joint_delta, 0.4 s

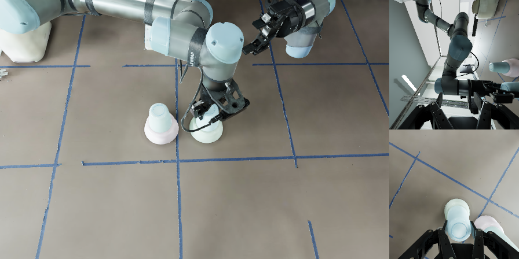R joints 30 -23 66 -93 111 38, 484 93 119, -2 0 -100, 48 -88 0, 61. L joints -20 -99 -98 -209 -68 76, 397 180 334, 56 -82 11, 3 -12 -99, 80. Camera 854 -7 804, -41 7 -91, 6 100 5

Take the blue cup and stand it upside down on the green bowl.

R498500494507498503466 L500500500500500500499
